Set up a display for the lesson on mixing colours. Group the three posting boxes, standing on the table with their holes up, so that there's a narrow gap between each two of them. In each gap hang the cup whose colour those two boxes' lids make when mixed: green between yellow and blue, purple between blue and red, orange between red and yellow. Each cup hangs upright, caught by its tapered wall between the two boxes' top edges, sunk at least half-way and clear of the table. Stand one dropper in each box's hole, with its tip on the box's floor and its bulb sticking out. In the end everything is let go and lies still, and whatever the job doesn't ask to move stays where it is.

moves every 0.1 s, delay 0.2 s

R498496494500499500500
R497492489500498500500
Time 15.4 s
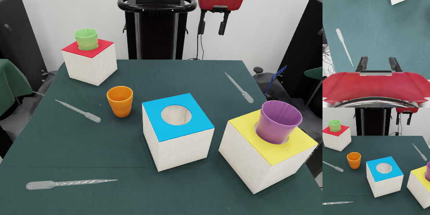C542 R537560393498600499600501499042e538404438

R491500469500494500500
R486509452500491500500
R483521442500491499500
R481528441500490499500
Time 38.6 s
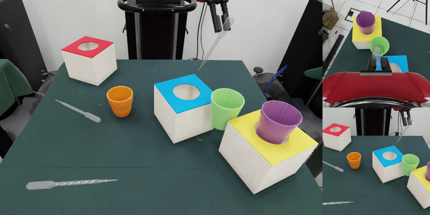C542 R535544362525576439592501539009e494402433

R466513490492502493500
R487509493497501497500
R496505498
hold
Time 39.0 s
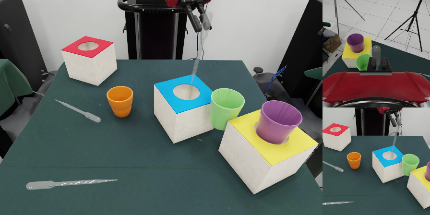C542 R523542355535555424591500542009e467411427

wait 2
R499510499
R500519499
R502536500
R504547501
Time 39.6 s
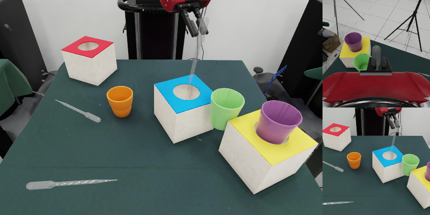C542 R521545355534555424591501542009e465415424

R505554503
R505554503
R505542502
R505529500
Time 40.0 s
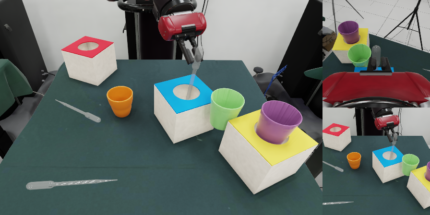C542 R521562354534555424591501542009e462429414

R504518498
R504513497
R503507498
R502503499
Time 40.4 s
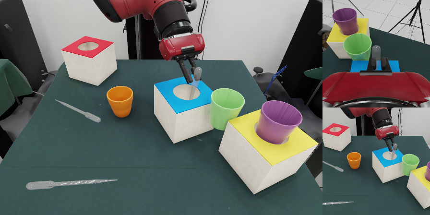C542 R522572354535555424591500542009e461440408

hold
hold
hold
R501500500500500500520
R501500500500500500520
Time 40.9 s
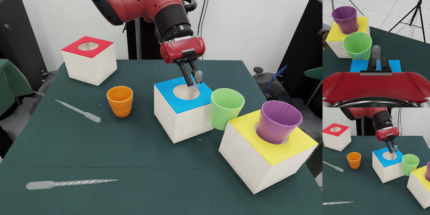C542 R522574353535555424591500542009e461442407

R500500500500500500511
hold
hold
hold
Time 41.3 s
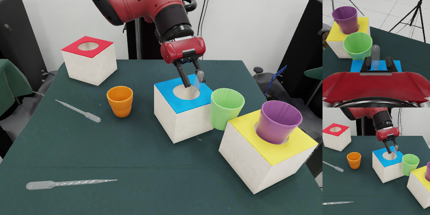C542 R523574353535555424591500542027e461441407

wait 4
R500491500
R500482500
R494464505502502501515
R487450510504504502515
R470454524508509505508
R455465536513513507500
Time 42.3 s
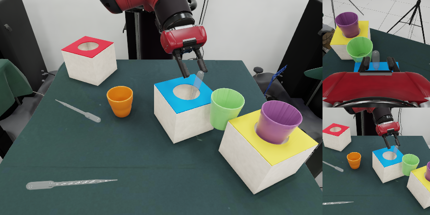C542 R522565355533558425592499540038e464431412

R447483546517515507500
R443492545517517506500
R443503547518517505500
R444508547518517504500
